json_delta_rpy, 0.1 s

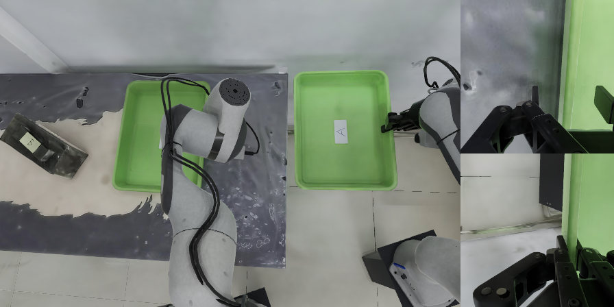R 403 -292 33, 16 40 -90, 31 85 43, 10. L 571 219 34, 14 36 -92, 34 86 38, 61. Camera 210 134 999, 28 2 -96, -32 -94 -12

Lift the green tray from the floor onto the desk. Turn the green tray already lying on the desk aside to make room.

{"right": {"position": {"x": 3.3, "y": 9.6, "z": 7.7}, "rotation": {"roll": 0.2, "pitch": -0.2, "yaw": 0.3}, "grip": 0.00}, "left": {"position": {"x": -0.5, "y": -1.8, "z": 5.0}}}
